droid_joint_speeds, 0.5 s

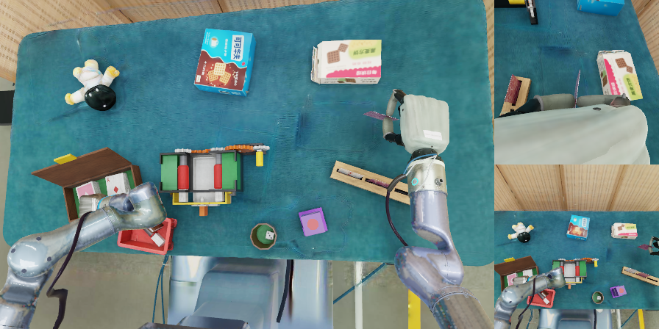R joints 42 -56 7 -84 -48 44 11, 511 -405 201, 30 53 -79, 95 -20 22, 0, tips -2 98 101, -19 116 134, -25 92 89, -46 87 89, -60 89 72. L joints -83 -109 -25 -46 -73 105 27, 337 297 62, 54 5 -84, -10 99 -1, 70, tips 31 86 125, 47 151 135, 43 85 81, 56 87 66, 71 88 55. Camera 342 -253 906, 10 19 -98, 1 -98 -19

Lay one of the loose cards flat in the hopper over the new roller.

[0.28, 0.00, 0.03, 0.05, 0.23, -0.21, -0.08, 1.00, 0.000, 0.000, 0.000, 0.000, 0.000, 0.000, 0.000, 0.000, 0.000, 0.000, 0.000, 0.000, 0.000, 0.000, 0.000, 0.00, 0.00, 0.00, 0.00, 0.00, 0.00, 0.00, 0.25, 0.000, 0.000, 0.000, 0.000, 0.000, 0.000, 0.000, 0.000, 0.000, 0.000, 0.000, 0.000, 0.000, 0.000, 0.000]
